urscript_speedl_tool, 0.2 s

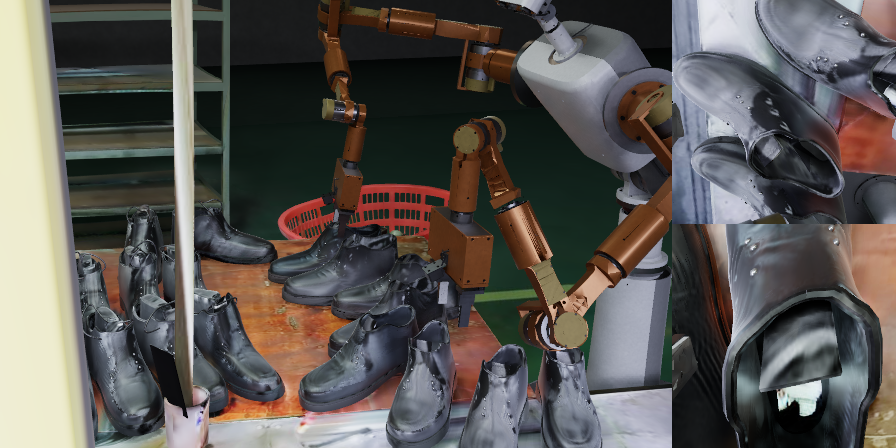R 7 714 2034, -18 98 -3, -12 0 99, 84. L 192 604 1316, -5 100 -1, -25 0 97, 84. Camera 847, 0 33 94, 100 0 0

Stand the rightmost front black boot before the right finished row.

speedl(in_tool([-0.009, 0.000, 0.061, 0.00, 0.00, 0.00]), a=5) # right
rq_move(3) # right
speedl(in_tool([0.000, 0.000, 0.000, 0.00, 0.00, 0.00]), a=5) # left
rq_move(1) # left
